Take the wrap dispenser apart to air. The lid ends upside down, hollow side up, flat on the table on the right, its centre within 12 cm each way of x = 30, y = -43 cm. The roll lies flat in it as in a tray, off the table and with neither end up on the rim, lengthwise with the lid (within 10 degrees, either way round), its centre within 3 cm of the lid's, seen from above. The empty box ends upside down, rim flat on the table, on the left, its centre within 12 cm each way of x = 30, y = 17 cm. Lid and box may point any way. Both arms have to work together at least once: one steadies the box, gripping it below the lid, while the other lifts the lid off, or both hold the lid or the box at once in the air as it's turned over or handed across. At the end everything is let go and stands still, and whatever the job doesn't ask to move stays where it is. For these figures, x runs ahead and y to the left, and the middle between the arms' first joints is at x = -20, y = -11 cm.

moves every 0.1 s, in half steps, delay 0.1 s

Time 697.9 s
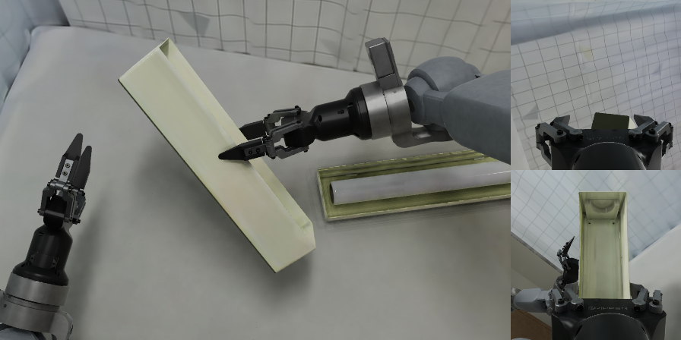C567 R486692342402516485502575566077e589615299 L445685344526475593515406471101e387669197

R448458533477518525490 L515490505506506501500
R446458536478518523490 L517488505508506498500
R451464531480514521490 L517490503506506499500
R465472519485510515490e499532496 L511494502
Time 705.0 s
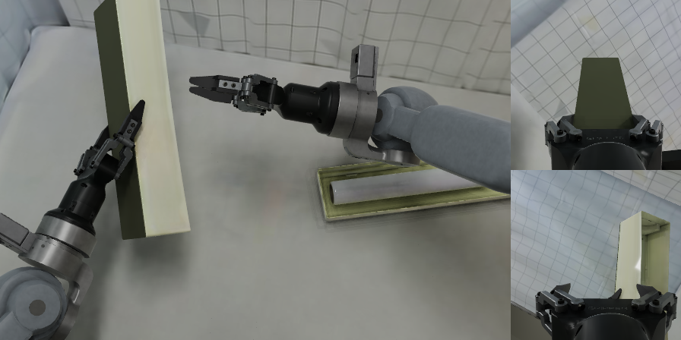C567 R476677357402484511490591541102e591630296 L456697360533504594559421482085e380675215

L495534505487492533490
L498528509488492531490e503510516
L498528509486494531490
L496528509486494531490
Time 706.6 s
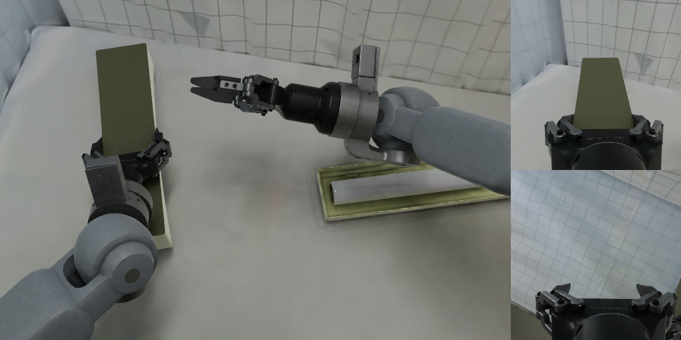C567 R476677357402484511490591541102e591631296 L450729365488556582599497516085e393690239

L496516503
L496512503
L501512504
L503514504
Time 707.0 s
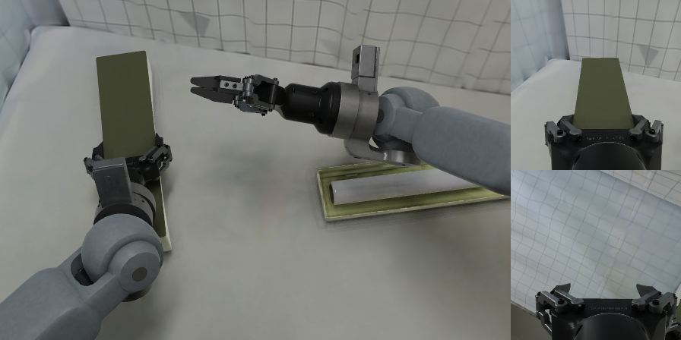C567 R476677357402484511490591541102e592631296 L449733365487557581599499517085e394690240

L503512504
L503508504
L502508502
L504508501
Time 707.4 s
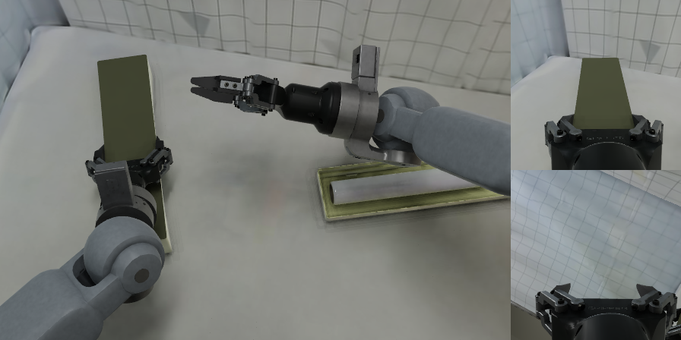C567 R476677357402484511490591541102e592631296 L449735365487557581599499517085e394690240

L504506501
L504502501
hold
L502498502
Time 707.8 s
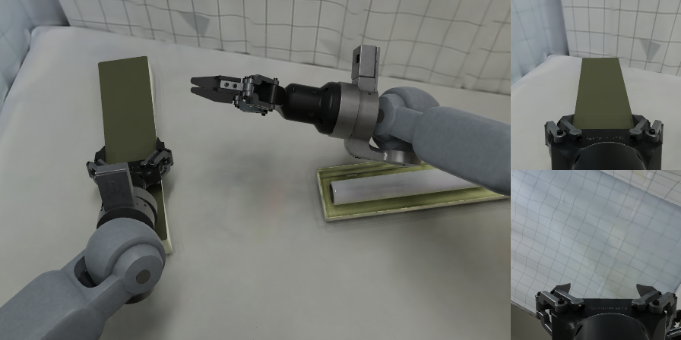C567 R476677357402484511490591541102e592631296 L449736365487557581599499517085e394690240

L502498502
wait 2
L502498502500500502517
L500500502500500502517
L498500500500498500516
L496502499500498500506
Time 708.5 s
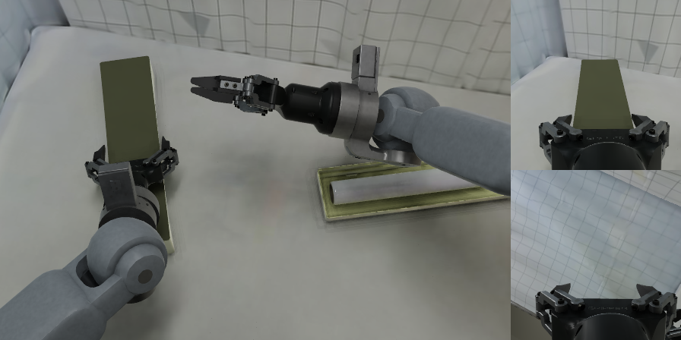C567 R476677357402484511490591541102e592631296 L450736366487556582599499516100e394690240

L498502498
L497504496
L498502498
L499494496502500502500
L501486494
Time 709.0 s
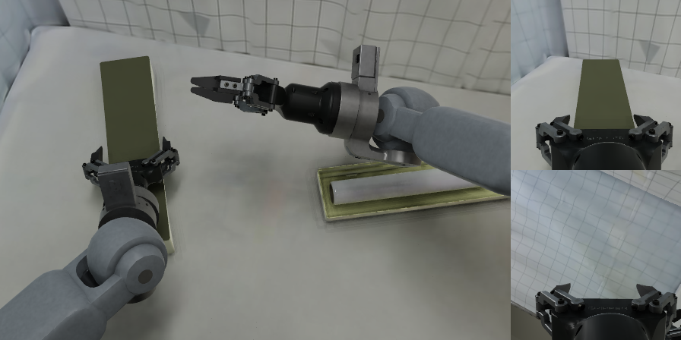C567 R476677357402484511490591541102e592631296 L449736366486556582599499517100e394690239

L505466485509500502500
L505448483515500503500
L510444478515502501500
L506442478515502501500
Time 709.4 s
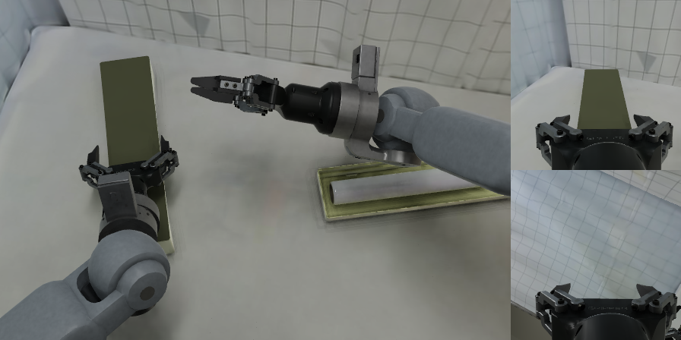C567 R476677357402484511490591541102e592631296 L449729363485550586598500517100e393690237

L505456485513500501500
L506474489506500501500
L505488493
L504494497
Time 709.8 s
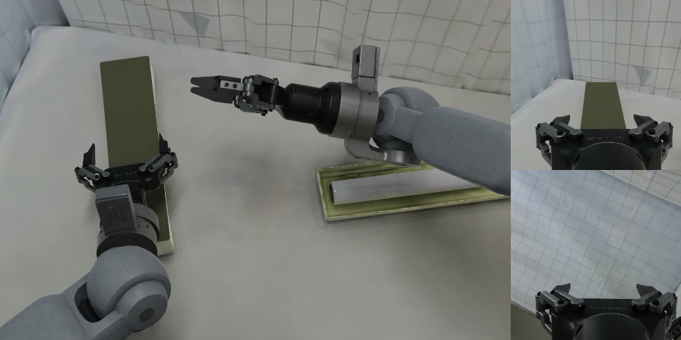C567 R476677357402484511490591541102e592631296 L450721360484543589598500517100e391688235

hold
hold
hold
hold
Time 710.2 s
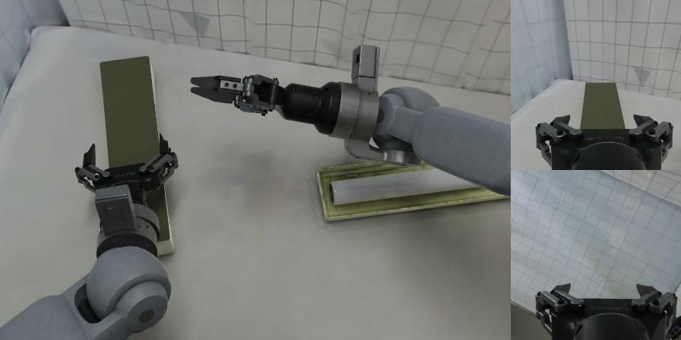C567 R476677357402484511490591541102e592631296 L450721360484544589599500517100e391688235

hold
hold
hold
hold
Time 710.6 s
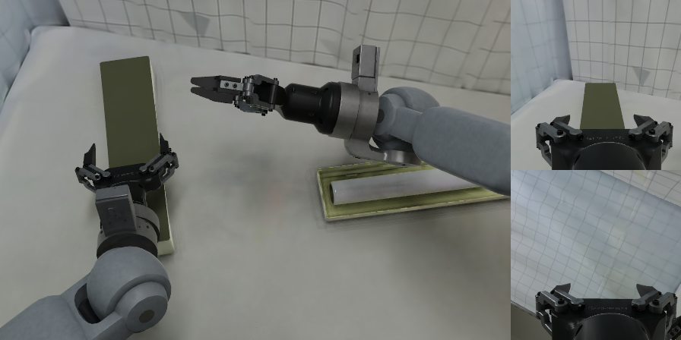C567 R476677357402484511490591541102e592631296 L450721360485543589599500517100e391688235

hold
hold
hold
hold
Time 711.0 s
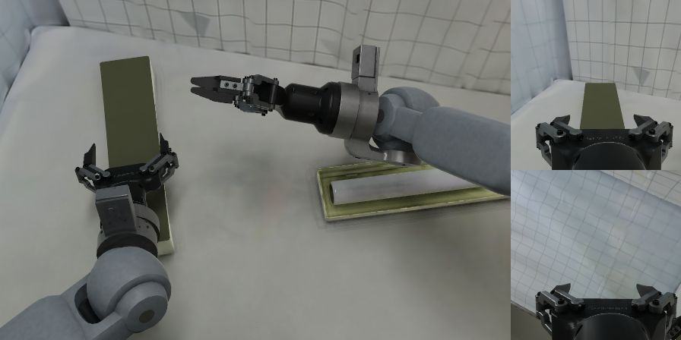C567 R476677357402484511490591541102e592631296 L450721360485543589599500517100e391688235

done
